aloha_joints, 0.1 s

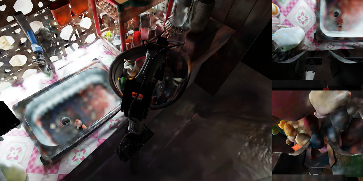R joints -64 87 79 -67 -2 -4, 129 -463 176, 14 -21 -97, -86 -51 -2, 44. L joints -14 87 110 -87 -6 -12, 280 152 311, 45 0 -90, 0 -100 0, 59. Camera -199 -4 941, 38 -39 -84, -70 -71 2
[-0.237, 1.524, 1.928, -1.520, -0.100, -0.212, 0.68, -1.114, 1.516, 1.379, -1.178, -0.035, -0.075, 0.50]

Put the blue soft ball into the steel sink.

[-0.237, 1.524, 1.928, -1.520, -0.100, -0.212, 0.67, -1.107, 1.542, 1.351, -1.190, -0.036, -0.050, 0.36]
